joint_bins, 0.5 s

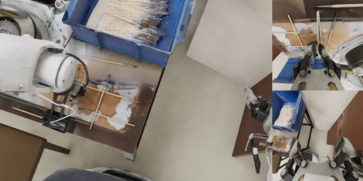R joints -67 -41 80 -135 -49 32 76, 452 -238 284, 79 13 -60, 16 -99 -2, 120. L joints -24 -53 56 -105 126 -31 23, 352 237 44, 1 -3 -100, 1 100 -3, 3. Camera 196 -7 996, 22 8 -97, 32 -95 0

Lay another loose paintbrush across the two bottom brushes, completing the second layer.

128 128 128 128 128 128 128 255 143 102 103 135 103 106 116 0
